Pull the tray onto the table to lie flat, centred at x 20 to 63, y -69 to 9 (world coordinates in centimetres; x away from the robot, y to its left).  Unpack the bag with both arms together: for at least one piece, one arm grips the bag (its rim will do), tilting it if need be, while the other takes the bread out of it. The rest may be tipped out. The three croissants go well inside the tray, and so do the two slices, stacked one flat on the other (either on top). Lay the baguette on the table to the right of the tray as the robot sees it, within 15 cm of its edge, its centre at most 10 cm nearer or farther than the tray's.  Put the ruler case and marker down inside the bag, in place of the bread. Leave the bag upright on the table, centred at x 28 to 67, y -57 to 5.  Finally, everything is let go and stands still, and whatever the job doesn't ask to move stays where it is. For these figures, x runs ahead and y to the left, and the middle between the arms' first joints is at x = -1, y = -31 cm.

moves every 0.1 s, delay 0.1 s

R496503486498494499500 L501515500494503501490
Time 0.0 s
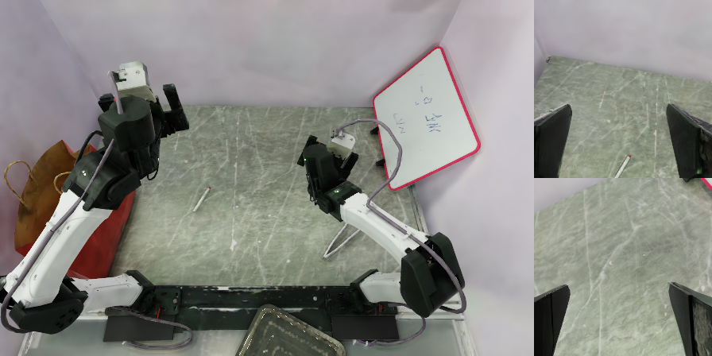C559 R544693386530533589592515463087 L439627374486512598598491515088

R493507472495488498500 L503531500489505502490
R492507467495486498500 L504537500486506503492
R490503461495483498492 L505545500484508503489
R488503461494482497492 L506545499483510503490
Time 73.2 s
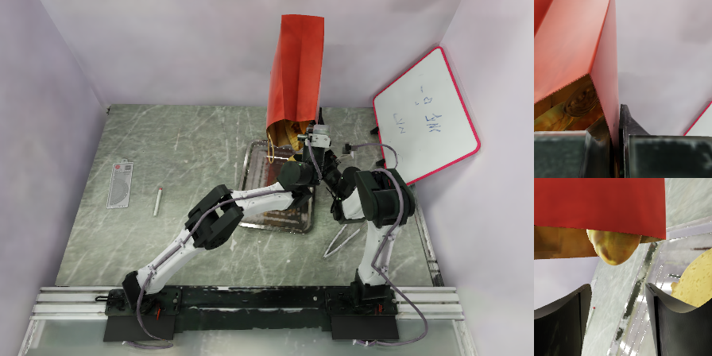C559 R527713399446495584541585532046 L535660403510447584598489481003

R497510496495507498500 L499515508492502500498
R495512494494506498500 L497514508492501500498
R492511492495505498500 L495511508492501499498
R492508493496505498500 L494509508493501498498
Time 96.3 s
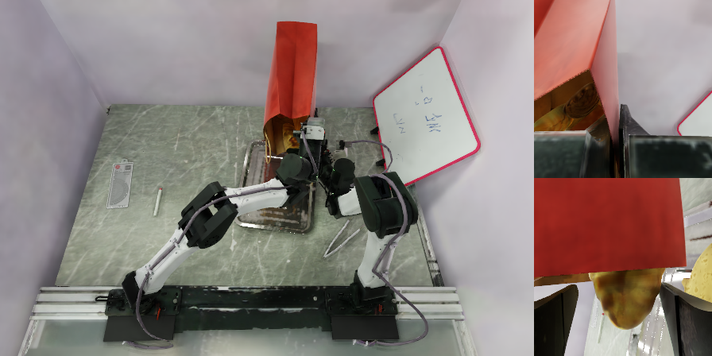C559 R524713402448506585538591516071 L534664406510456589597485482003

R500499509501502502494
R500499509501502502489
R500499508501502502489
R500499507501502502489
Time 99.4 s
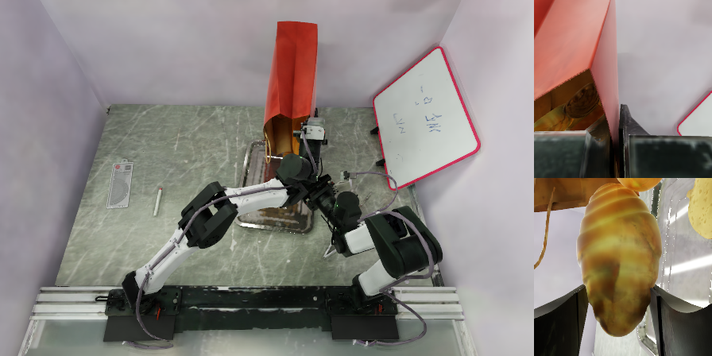C559 R523712373450511586535593509050 L534664406510456589597485481003

R503518481492501498490
R503520479491500498490
R503518479492500498490
R503517480492500498490
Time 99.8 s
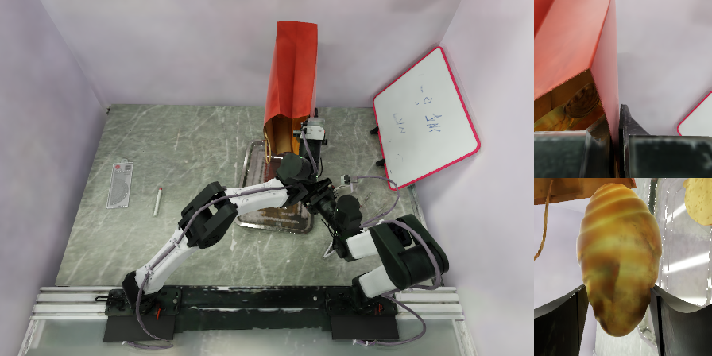C559 R523712370451513586535593506050 L534664406510456589597485481003

R503518480492500498490
R502519481492500498490
R503520485492500498490
R503520487493500497490
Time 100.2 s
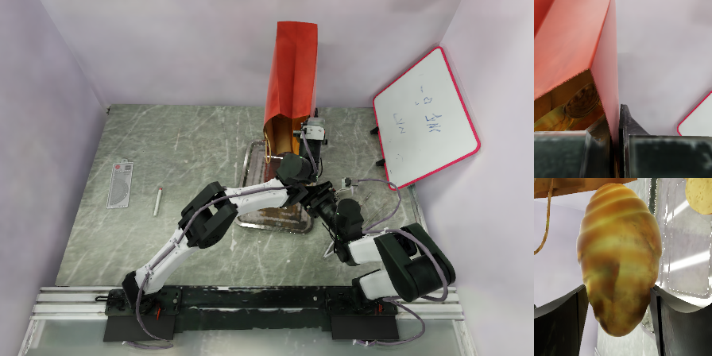C559 R523712368451513586535594505049 L534664406510456589597485481003

R503519489493500497490
R503518489494500498490
R503517489494500498490
R503517489495500498490
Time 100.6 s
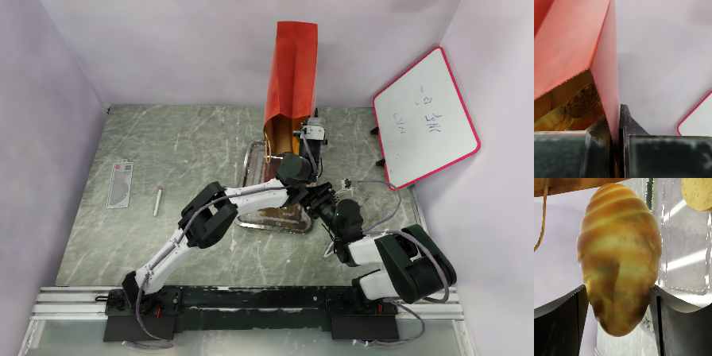C559 R523713367451515586535593504049 L534664406510456589597485481003

R502514491495499498490
R501508495497499499490
R500502499
hold
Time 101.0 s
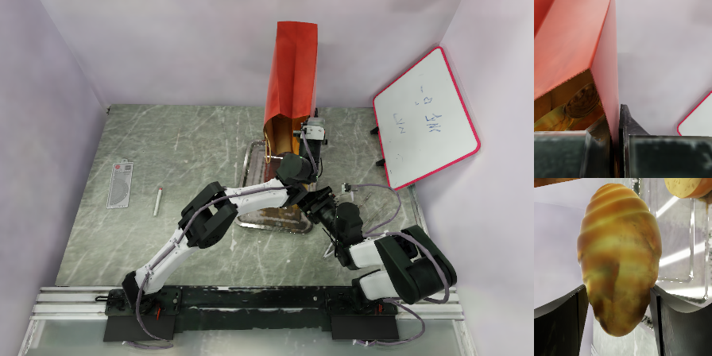C559 R524717365451520585537593500049 L534664406510456589597485481003

hold
hold
hold
R496502498503492497490 L493500502498501501498
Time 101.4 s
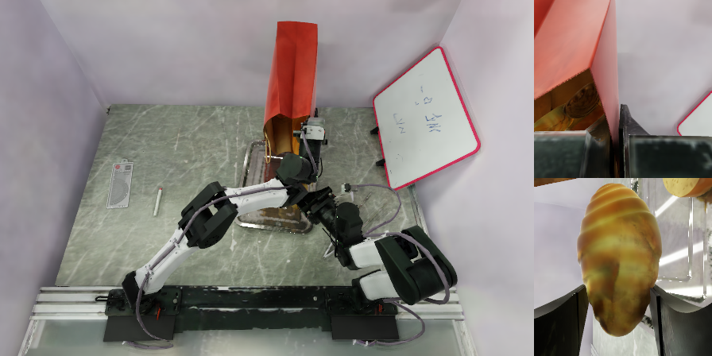C559 R524717365451520585537593499049 L534664406510456589597485481003

R493504496504485494490 L486501504496502501498
R490507495506478491490 L479500505494502501498
R488506496508474490490 L474490507494502499498
R485502497510471490490 L472482507494502498498
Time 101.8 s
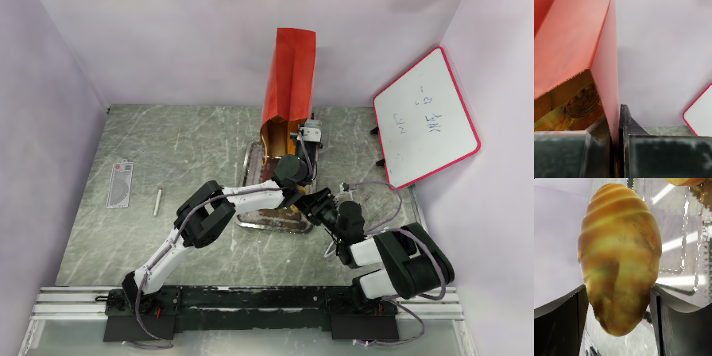C559 R523720363439523576542591506049 L528668407513462592598489481003

R483501497512470490490 L474483506494503498498
R483502496511469489490 L476489505494503499498
R483506495510469489490 L478496506493504500498
R483508496509470488490 L479501507492503501498
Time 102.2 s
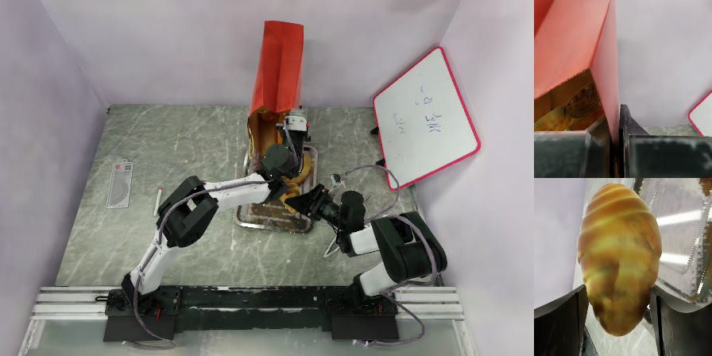C559 R518720363423522560545585526049 L521664409515466593597488480003

R484510496508470488490 L479502507491503501498
R485513495507470488490 L485500505494502500498
R486513494507470489490 L491498502496502499498
R486515493506470489490 L496497500
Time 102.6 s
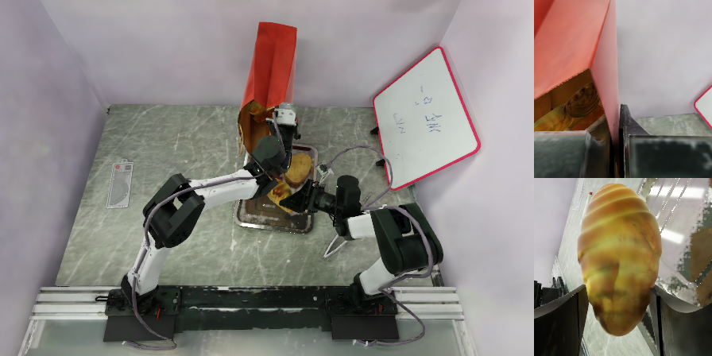C559 R514721363414526543545579542049 L516664411517471594597488479003

R486515491505470489490 L498499500
R486517491505470489490 L497498500
R486518489504470489490 L496495500
R490526487502476492490 L495494500499498498498
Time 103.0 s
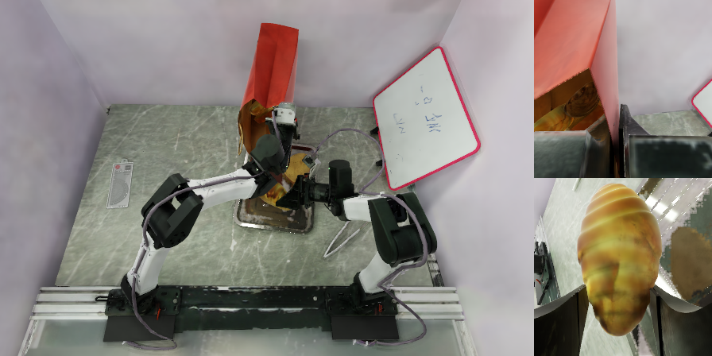C559 R510724365409535521540569560049 L517666410519473594597488477003

R495532486499483495490 L495494500
R499527486498490498490 L495495500
R499516490498493500490 L496497501
R498505493500495501521 L497500501
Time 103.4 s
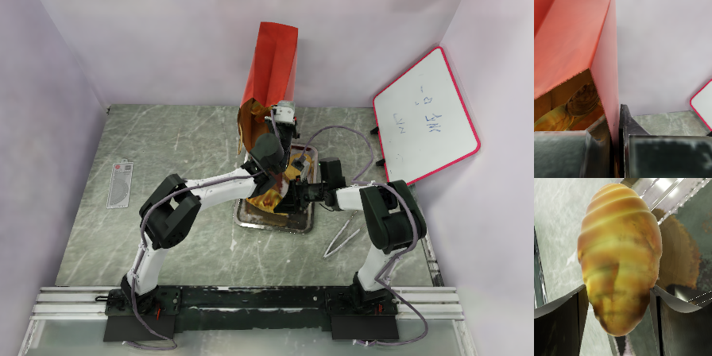C559 R510731363409539514539568563050 L517664410519473594597487477003

R497502493499495502521 L497501501
R497502493499495502517
R497502493498496502500
R498502494498496502500
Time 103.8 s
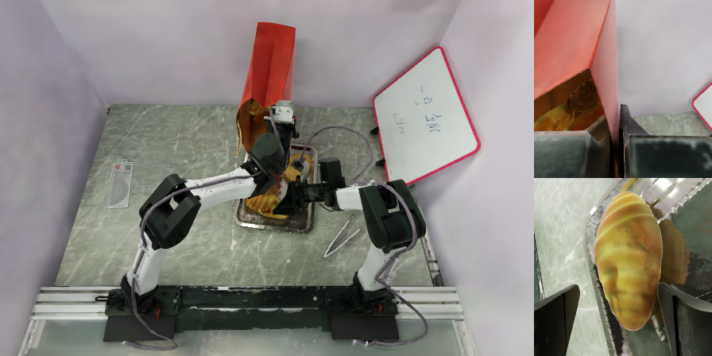C559 R509731362408538513537567564069 L516664410517473595597487479003

R498502495498497501500
R499501498
hold
R500499502
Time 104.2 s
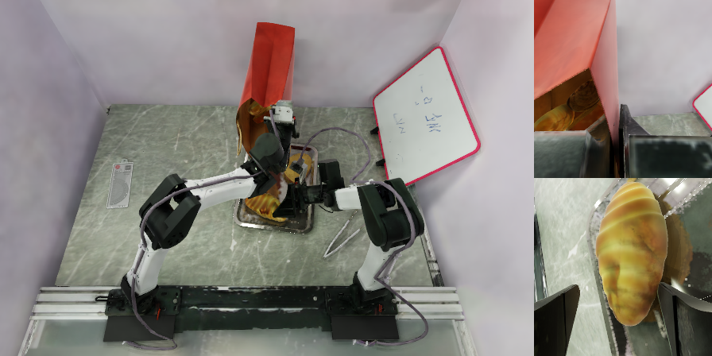C559 R509732360408537509534569564069 L516664410517473595597487479003

R511489502499508502500
R523480502497515504500
R531472502496521506500
R536465504497525507500
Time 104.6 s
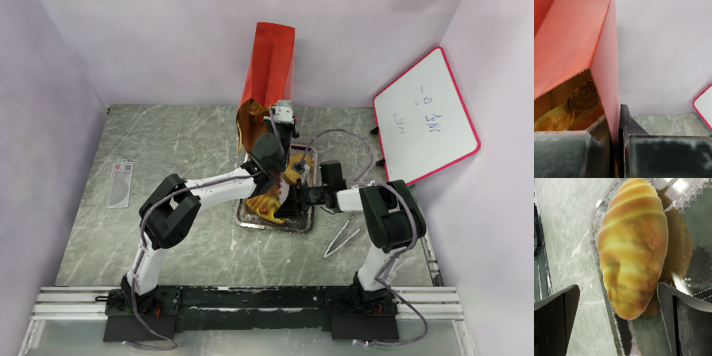C559 R514728359408535517539573557069 L516664410517473595597487479003

R526465513498526508500
R517471518496527508500
R508477524495528508504
R506480529494530507505
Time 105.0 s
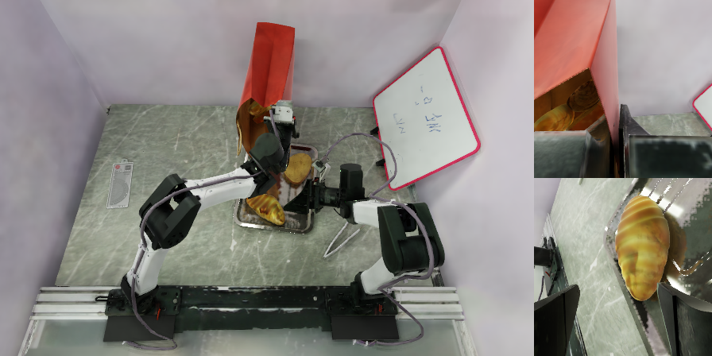C559 R518720362411530534543578545071 L516664410517473595597487479003

R506479533496532507506
R505476536497533508500
R505475535497533508500
R505475535497534509500
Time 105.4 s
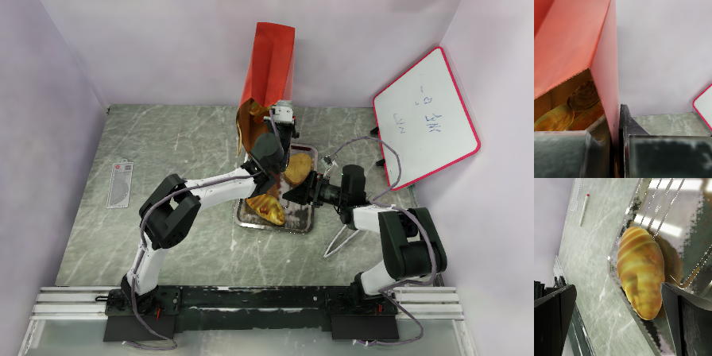C559 R518717369418529550548582531075 L516664410517473595597487479003

R507475534498533508505
R509477531499531508505
R511480528499528507500
R512483523500523506500
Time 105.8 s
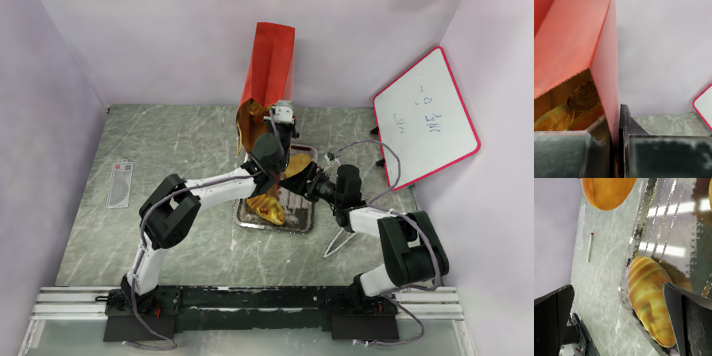C559 R517713375429528565549586516079 L516664410517473595597487479003

R512483520502520505500
R510482519503518505500
R509480518503518505500
R509479519504517505500
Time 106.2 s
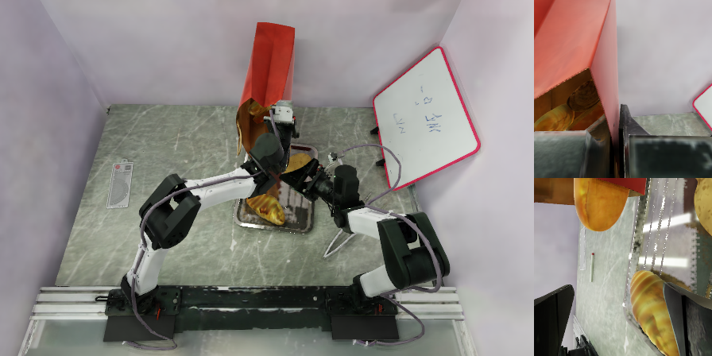C559 R518713377436530571549587507079 L516664410517473595597487479003

R509477520504518505500
R510477519504517505500
R509477517505514504500
R509477516506512504500
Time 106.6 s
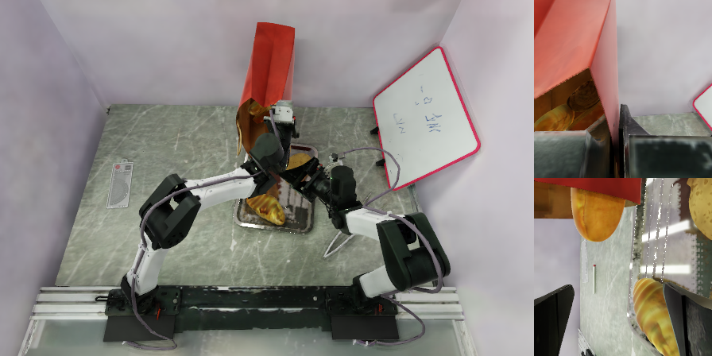C559 R518712379442530575548588501079 L516664410517473595597487479003

R509478514506510503500
R508480513506509503500
R508480512506508503500
R508480512506508503500
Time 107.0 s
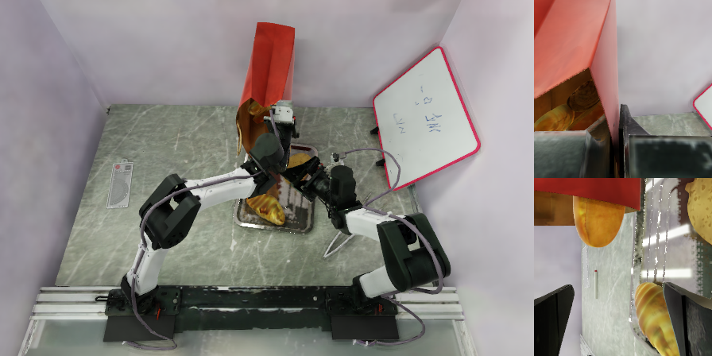C559 R519712380444530577547588500079 L516664410517473595597487479003

R507480511506507502500
R505484509505505502500
R503490506504503501500
R502497503
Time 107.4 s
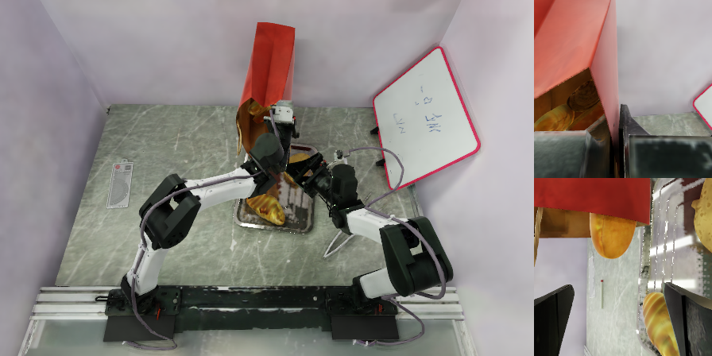C559 R520707383447525581546589502079 L516664410517473595597487479003

hold
R500502499
R500503499
R500504498
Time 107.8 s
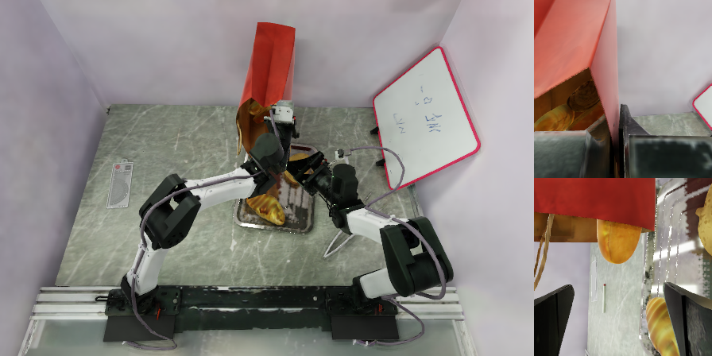C559 R520706383448524582545589503079 L516664410517473595597487479003

R500504499
R499503498
R499504498
R499504498
R499504498
R490507508498500504493
R481511518496500508493
R477513526496500509492
R475506528497500509500
R484493522501501507500
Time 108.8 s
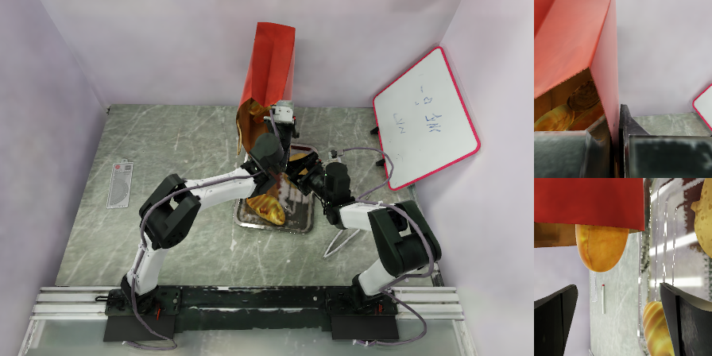C559 R515714388446528579542591497071 L516664410517473595597487479003

R487488521503502506500
R490491519503502504500
R489497519501502502500
R492500514
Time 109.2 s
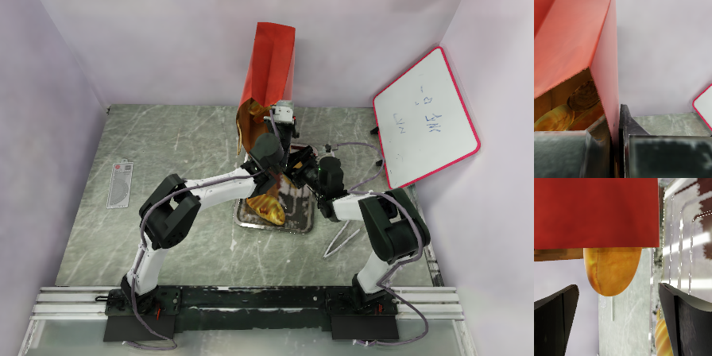C559 R511712393445523580538593499070 L516664410517473595597487479003

R494499512
R495499511
R495501512
R494502512
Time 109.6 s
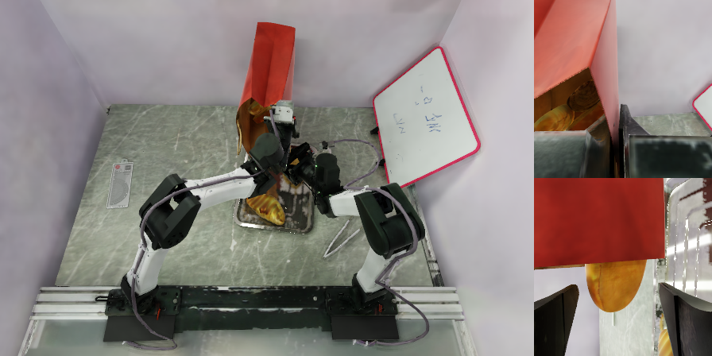C559 R509711396445523580538593500070 L516664410517473595597487479003

R494502512
R494502512
R496501509
R497502506
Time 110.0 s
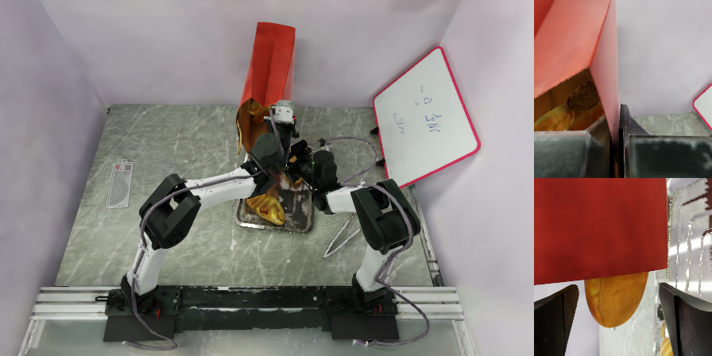C559 R508712398445522580538593500070 L516664410517473595597487479003

R499501504499502501492
R499501504500502501492
R499501504500502501484
R499501504500502501484
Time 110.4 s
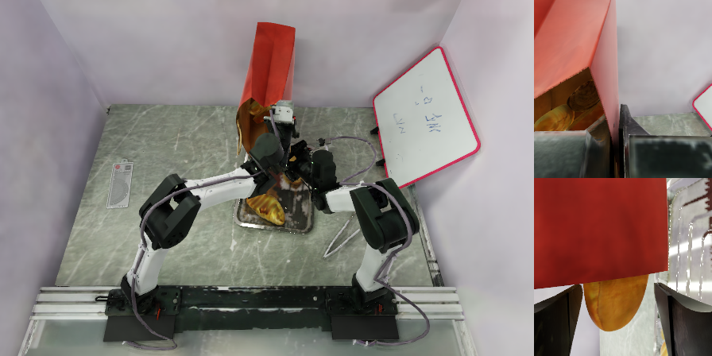C559 R508712398445522580537593500056 L516664410517473595597487479003

R499500503500502500484
R500499503500501500484
R501500502499501500484
R501501502499501500484
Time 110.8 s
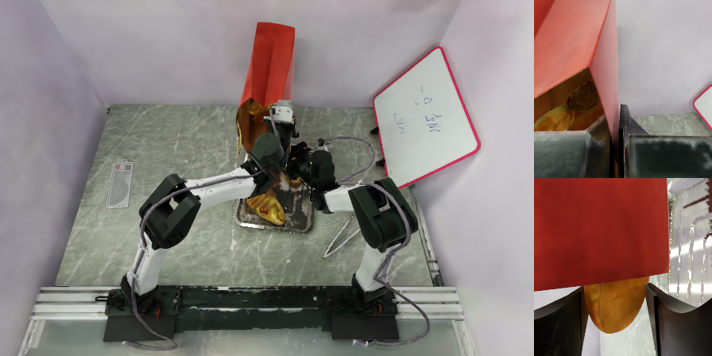C559 R507712399446522581537593500043 L516664410517473595597487479003

R501501501499500500484
R501501500499500500492
R501502500499500499492
R500501499499500499492
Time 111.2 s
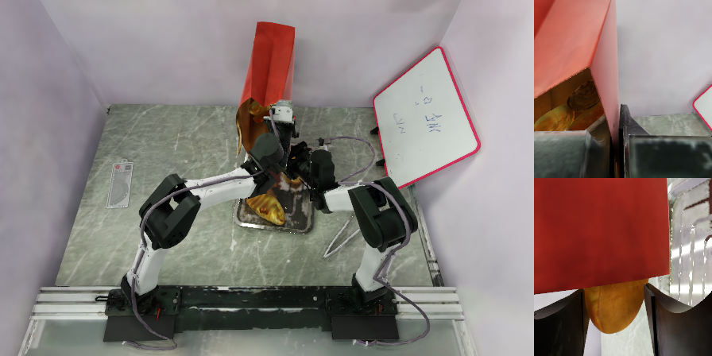C559 R507712399446522581537593499043 L516664410517473595597487479003

hold
hold
hold
hold
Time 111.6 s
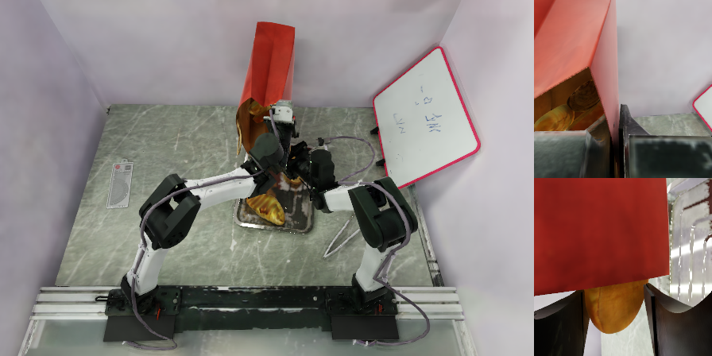C559 R507712399446523581537593499043 L516664410517473595597487479003

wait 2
R500501484
R499501469
R499502455
R499503447
R499502448
R499502449
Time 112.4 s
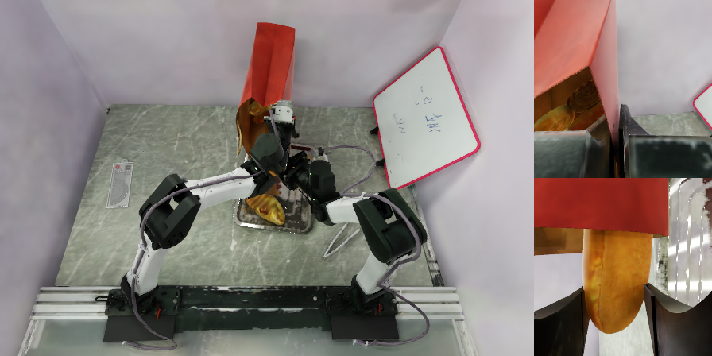C559 R506712386446524581539592499043 L516664410517473595597487479003

R499502449
R499502449
R500502450
R501501451500501503490
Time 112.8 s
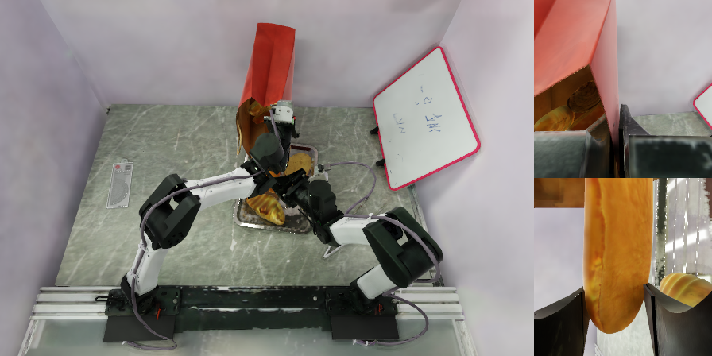C559 R505712371446524580540592499043 L516664410517473595597487479003

R501500452500501503490
R502499453500502503490
R503499458500503502490
R505501464500504502490
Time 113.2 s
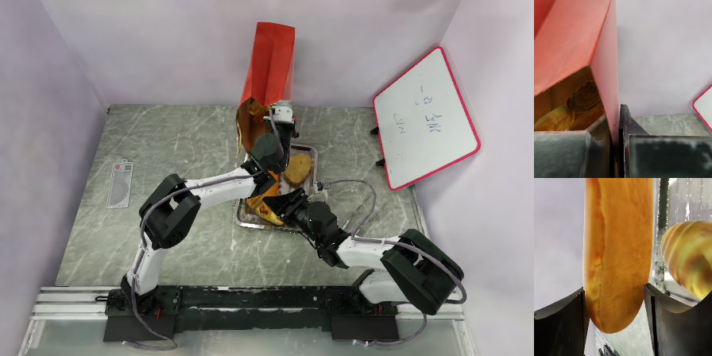C559 R503711355443523579539592501043 L516664410517473595597487479003

R507504472499505501490
R508508484499505500490
R508509487498505500490
R508507489499504500490
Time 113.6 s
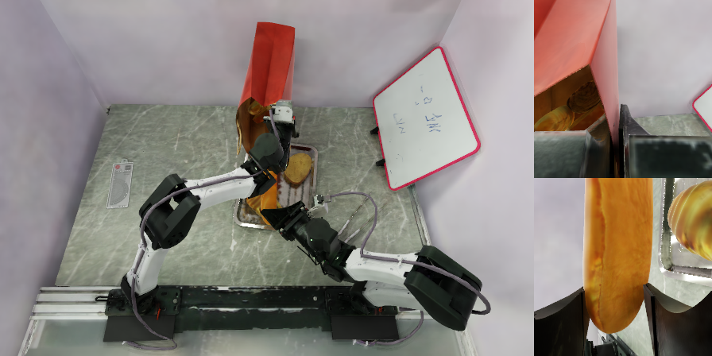C559 R502711348444522580539592501042 L516664410517473595597487479003

R507506486499503501490
R505504486
R506505489
R506507490
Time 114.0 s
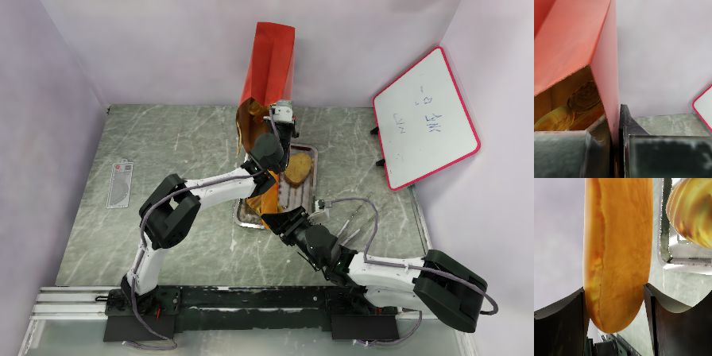C559 R502711344445522580538592501042 L516664410517473595597487479003

R506507490
R505506490
R505507492
R506507496
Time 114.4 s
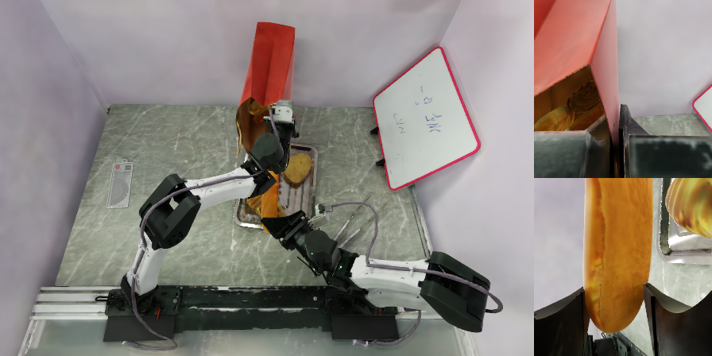C559 R502710341445522580538592501042 L516664410517473595597487479003

R506507498
R506506499
R505506498
R505506498
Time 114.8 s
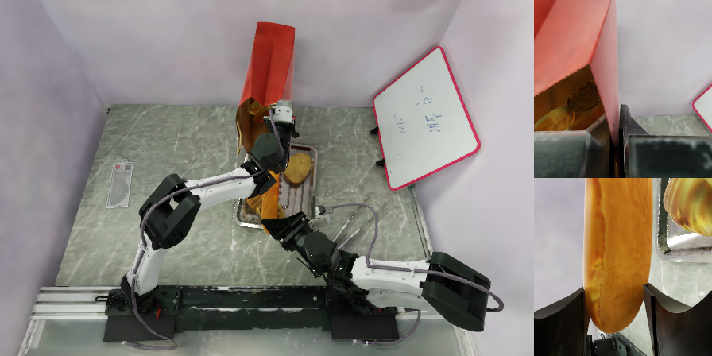C559 R503711341446523581539592500042 L516664410517473595597487479003

R504504498
hold
R499495500
R498494501
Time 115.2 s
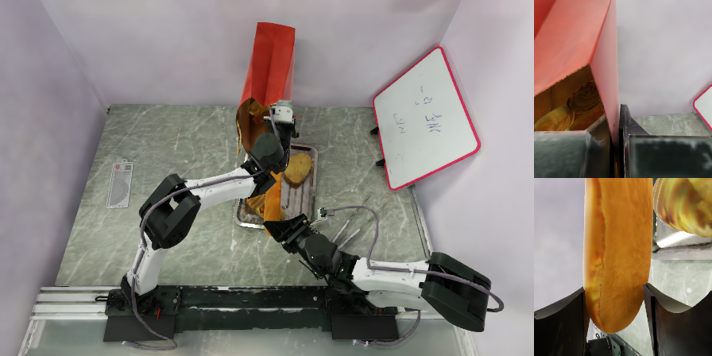C559 R504713340447524581540592499042 L516664410517473595597487479003

R499495500
R499498500
hold
hold
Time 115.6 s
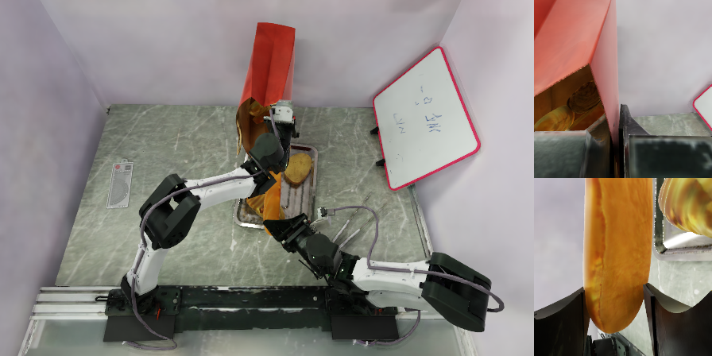C559 R504712341446522581537593500042 L516664410517473595597487479003

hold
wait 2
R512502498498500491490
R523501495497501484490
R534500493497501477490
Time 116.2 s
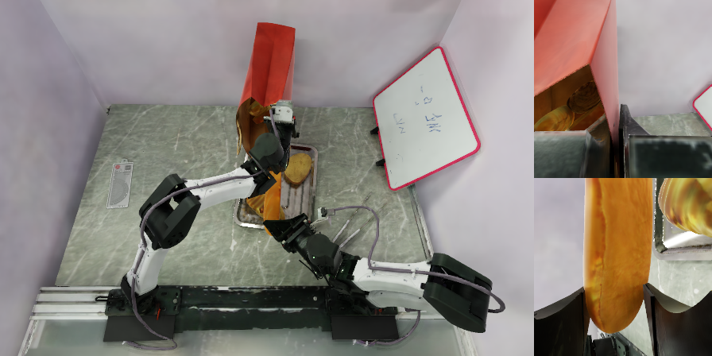C559 R506710339446523581540592500042 L516664410517473595597487479003

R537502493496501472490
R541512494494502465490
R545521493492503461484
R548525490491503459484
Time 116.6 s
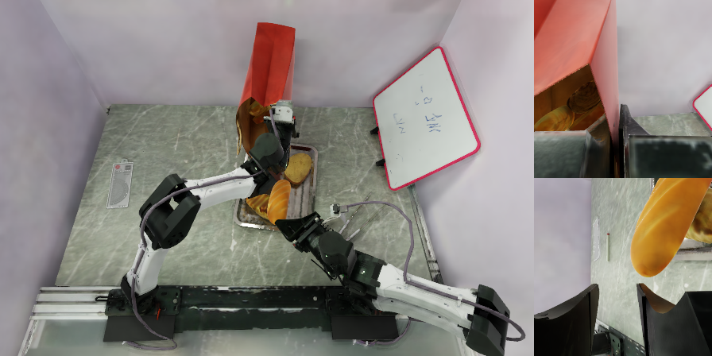C559 R515706337453533582556583498023 L516664410517473595597487479003

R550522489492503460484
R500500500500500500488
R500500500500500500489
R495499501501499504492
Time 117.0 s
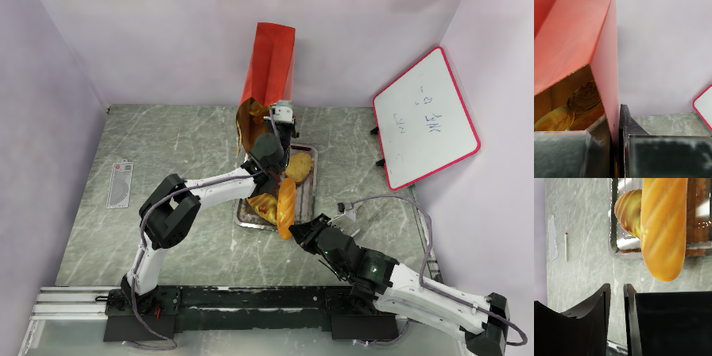C559 R519707337458539582564576496002 L516664410517473595597487479003

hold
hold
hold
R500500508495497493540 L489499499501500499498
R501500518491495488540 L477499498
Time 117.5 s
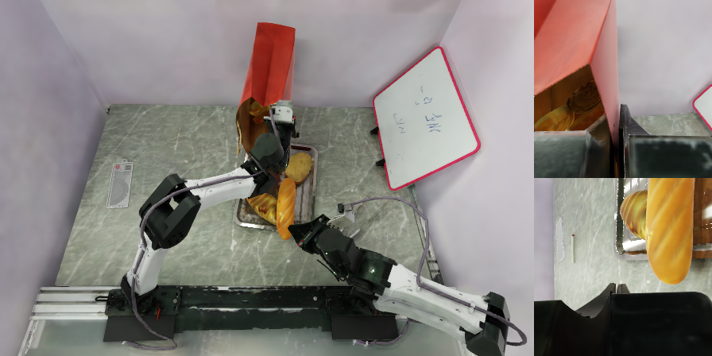C559 R519707338459541581566575495023 L516665410517473595597487479003

R502500526487493483540 L466499497502500499498
R500501526485489481540 L457495496503500499498
R498504521484485481540 L455484494506500497498
R498506520484484480528 L457478492507501495498
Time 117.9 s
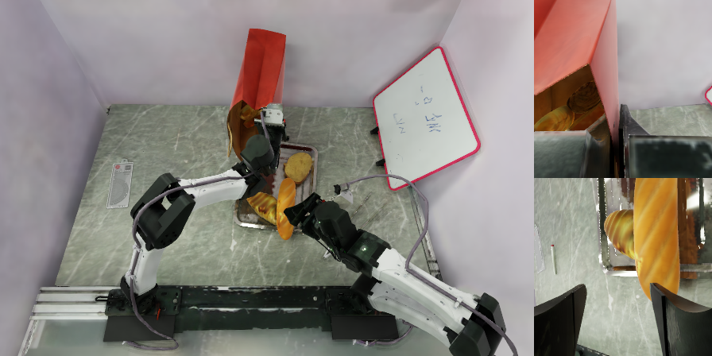C559 R521708350467559574578561485079 L504668411516475595598489481003

R500509521484484480509 L460479490507502495498
R501510523484484480500 L461483490506502496498
R503512525484486482500 L472487492505502497498
R504514522485487483500 L484490493504502498498
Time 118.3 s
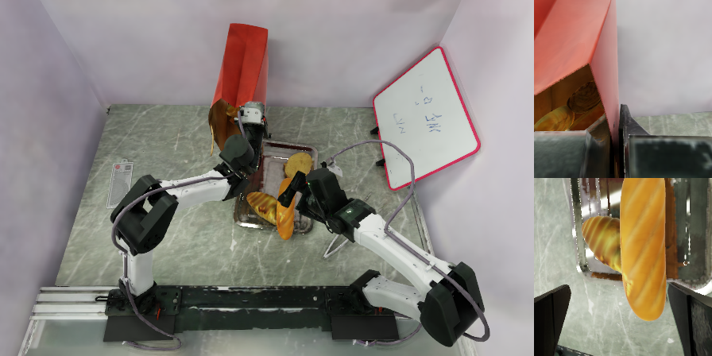C559 R521710359472573562587546485086 L494665411515472595597488481003

R505514517487489486500 L495491493504502498498
R506511512489490488500 L498495493503502498498
R506508510491492490500 L498496493503502498498
R505506508492494492500 L498497493
